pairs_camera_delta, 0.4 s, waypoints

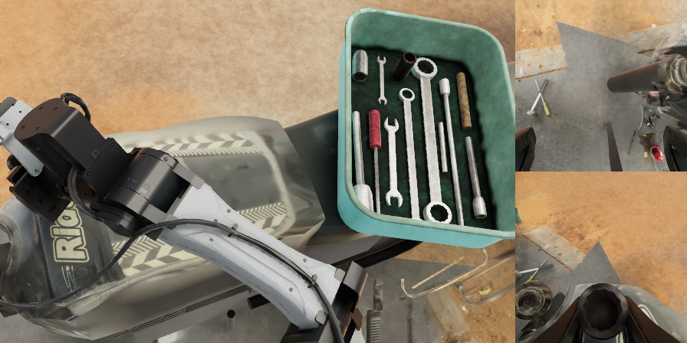R -303 -6 621, -79 -10 60, 45 -76 46, 31. L -484 138 519, -25 1 97, 96 -15 24, 98. Camera 752, 13 -46 -88

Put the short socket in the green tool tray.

R: position x=+2 y=-7 z=-9 rotation rx=+1.1 ry=-1.2 rz=+1.7 grip=-31 | L: position x=+0 y=+0 z=+0 rotation rx=+0.2 ry=+0.1 rz=-0.1
